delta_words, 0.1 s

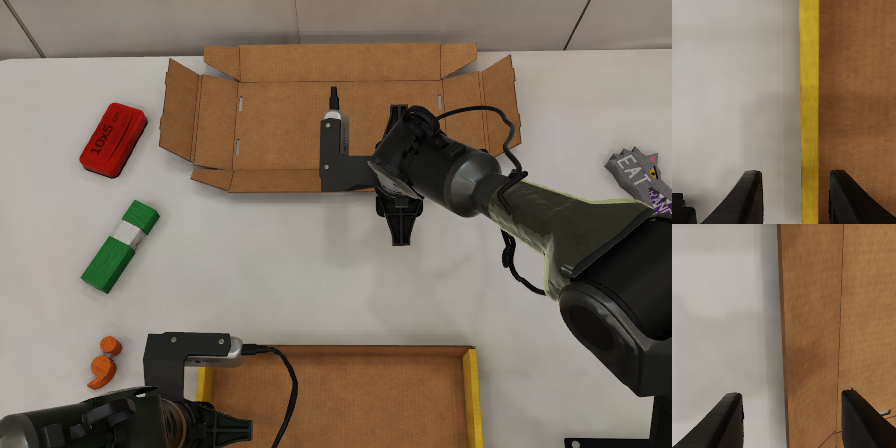R 59 779 393, 1 94 33, 0 -33 94, 40. L -183 782 95, -4 99 14, 100 5 -1, 29. Camera 857, -2 92 40, 100 2 0

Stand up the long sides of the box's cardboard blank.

R right 1 down 1 away 8 tipaway 1 open 1 L right 7 up 5 away 4 tipaway 1 ccw 1 tipright 1 open 1
